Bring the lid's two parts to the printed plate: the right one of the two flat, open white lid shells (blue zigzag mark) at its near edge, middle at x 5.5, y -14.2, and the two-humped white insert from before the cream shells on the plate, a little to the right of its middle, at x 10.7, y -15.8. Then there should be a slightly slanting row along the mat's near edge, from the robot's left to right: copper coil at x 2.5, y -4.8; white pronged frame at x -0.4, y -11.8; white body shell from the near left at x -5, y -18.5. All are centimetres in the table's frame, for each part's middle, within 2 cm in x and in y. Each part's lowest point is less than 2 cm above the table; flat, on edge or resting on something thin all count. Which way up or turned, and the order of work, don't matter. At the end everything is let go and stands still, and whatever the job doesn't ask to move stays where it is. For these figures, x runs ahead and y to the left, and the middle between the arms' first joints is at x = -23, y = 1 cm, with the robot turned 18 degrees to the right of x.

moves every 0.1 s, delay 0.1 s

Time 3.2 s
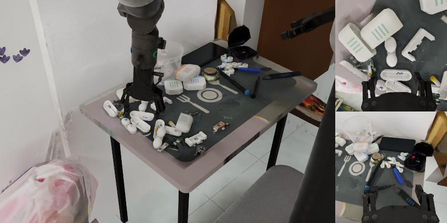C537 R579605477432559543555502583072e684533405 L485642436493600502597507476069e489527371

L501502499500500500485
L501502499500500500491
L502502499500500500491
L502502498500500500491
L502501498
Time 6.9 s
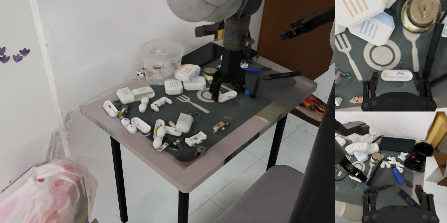C537 R579605477432559543555502583072e684533405 L540642456497600498585503553069e514546388

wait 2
L501493500
L501486500
L493478500502499501500
L485473498503498501500
L466481493505495502500
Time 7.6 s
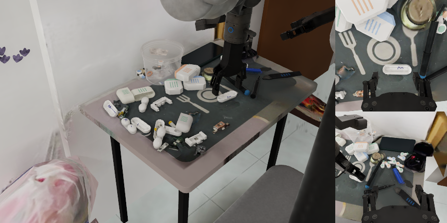C537 R579605477432559543555502583072e684533405 L539636455497600499585503553069e511544386

L450491490507493504500e468487473
L438499485507491505500e467486467
L435499485507492505500
L440500485507492504495
L445500486507492504495
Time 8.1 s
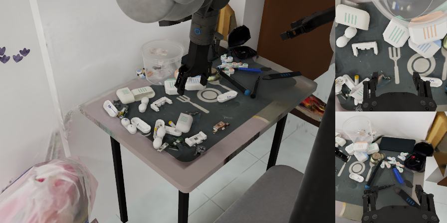C537 R579605477432559543555502583072e684533405 L513633450490599510577501563069e498539373

L463500490505494503500
L476500493503496502500
L491499498
L496500498
hold
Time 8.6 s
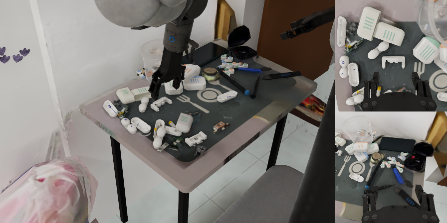C537 R579605477432559543555502583072e684533405 L499633447485598515572500569065e493537364

hold
L499503500
L498506500
L496512500
L497517500
L498518499
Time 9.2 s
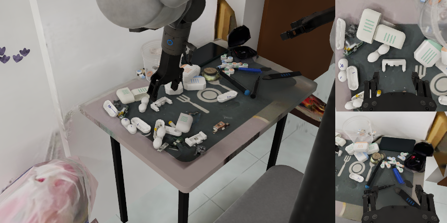C537 R579605477432559543555502583072e684533405 L498636447485598516572499569065e494538365

L499517500
L499513501
L500511500
L500507499499501500478
L501504498499501500478
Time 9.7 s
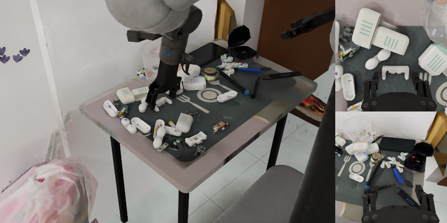C537 R579605477432559543555502583072e684533405 L497642448485598516572500569061e496540367

L501501499499500500486
L501501499500500500491
L501501499500500500491
L501501499500500500491
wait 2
L501494498
L501487498
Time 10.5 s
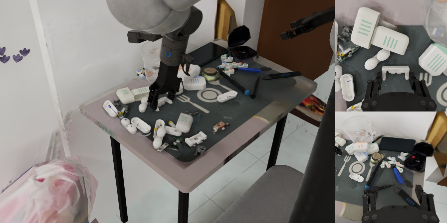C537 R579605477432559543555502583072e684533405 L498642448485598515572500569053e496540367

L509479499500502500490
L516473501501504500490
L538481501501509499490
L553491500501512500490
L565498498500515499490
